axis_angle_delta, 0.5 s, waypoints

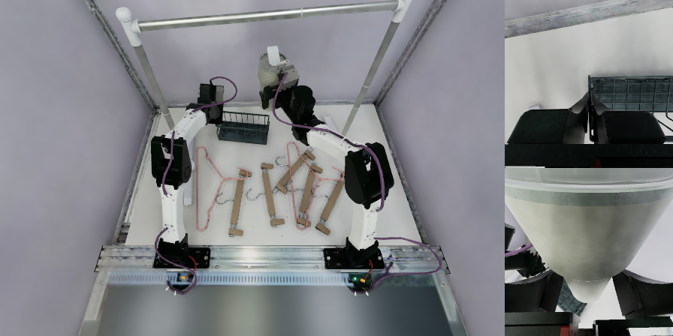R 563 -25 271, 88 46 6, 46 -89 0, 81. L 585 205 78, 68 -10 -72, -15 -99 -1, 5. Camera -109 21 864, 49 3 -87, 1 -100 -3

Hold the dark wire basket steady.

right position: -0.5 7.4 -2.5; rotation: -0.29 0.43 0.86 5.7; gripper: 4.0
left position: 0.0 0.0 0.0; gripper: 0.0
